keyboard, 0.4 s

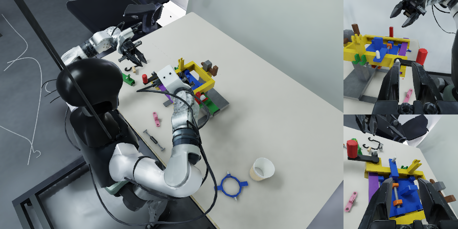R 14 531 466, -14 35 93, 82 -48 31, 33. L -106 559 564, 70 13 -71, -71 -3 -71, 16. Camera 824, 0 85 52, 100 0 0

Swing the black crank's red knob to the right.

R> x1 L> a2 f1 s8 i3 q1 j2 z14
